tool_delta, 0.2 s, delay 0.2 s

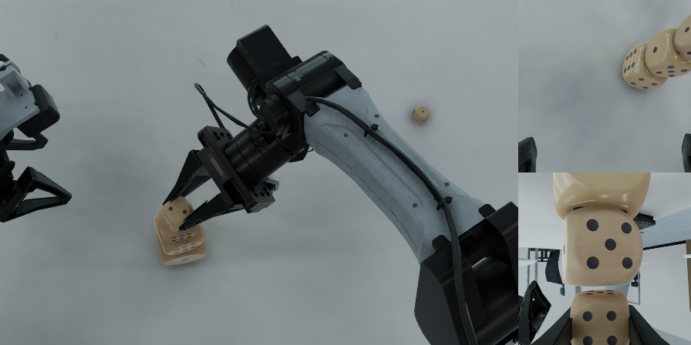R -18 796 202, -72 50 -47, 55 0 -84, 30. L -177 822 256, 69 72 4, 42 -36 -83, 92. Camera 972, 8 95 30, 100 -9 0

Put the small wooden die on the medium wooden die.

R503499501500500500470 L500500500500500500501
